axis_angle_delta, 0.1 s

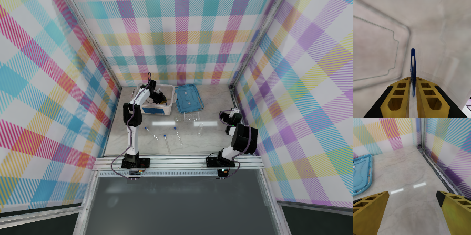R 366 -419 86, 88 -15 -45, -23 -96 -13, 93. L 489 104 110, 14 -60 -78, 14 -77 62, 8. Camera -173 -3 963, 51 1 -86, -1 -100 -2

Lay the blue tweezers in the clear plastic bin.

right position: 0.0 0.0 0.0; rotation: -0.34 -0.67 -0.66 0.1
left position: 1.5 0.1 -5.5; rotation: -0.63 0.02 -0.78 3.2; gripper: 0.0
